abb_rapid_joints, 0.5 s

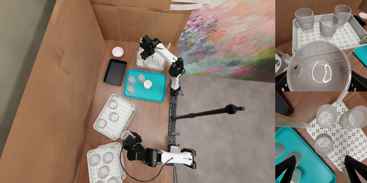R joints -43 109 106 -75 -2 0, 307 -532 204, 20 -16 -97, -67 -74 -2, 82. L joints 1 82 95 -57 28 22, 373 179 362, 63 -46 -62, -57 -82 4, 70. Camera 314 125 1310, 3 -27 -96, -99 -11 0
T_ROB_R: MoveAbsJ [-43.1,109.3,106.4,-74.8,-2.0,0.4], vmax, fine, tool0;
T_ROB_R: g_MoveTo 82.1;
T_ROB_L: MoveAbsJ [1.1,82.1,94.8,-57.2,28.1,22.4], vmax, fine, tool0;
T_ROB_L: g_MoveTo 70.2;

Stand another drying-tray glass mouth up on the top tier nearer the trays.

T_ROB_R: MoveAbsJ [-43.6,111.2,102.7,-74.5,-1.3,0.7], vmax, fine, tool0;
T_ROB_R: g_MoveTo 81.8;
T_ROB_L: MoveAbsJ [1.3,83.2,96.3,-55.8,27.9,22.3], vmax, fine, tool0;
T_ROB_L: g_MoveTo 51.8;
